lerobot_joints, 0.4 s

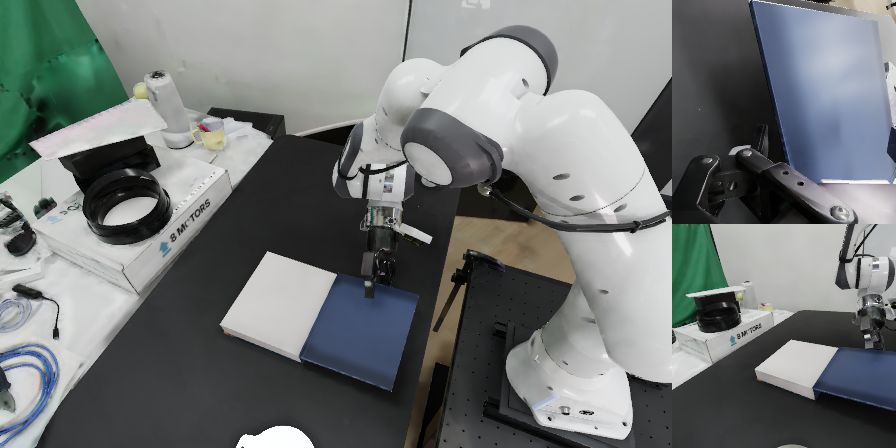R joints 0 44 -31 -122 55 95 -63, 359 -59 58, -21 82 -53, 29 57 77, 84. Camera 282 406 842, 24 -62 -75, -93 -36 0
{"j1.pos": -0.3, "j2.pos": 43.8, "j3.pos": -31.1, "j4.pos": -122.4, "j5.pos": 54.8, "j6.pos": 95.4, "j7.pos": -62.7, "grip.pos": 100}

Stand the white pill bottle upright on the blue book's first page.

{"j1.pos": 0.1, "j2.pos": 43.2, "j3.pos": -31.3, "j4.pos": -123.0, "j5.pos": 54.8, "j6.pos": 95.7, "j7.pos": -62.6, "grip.pos": 100}
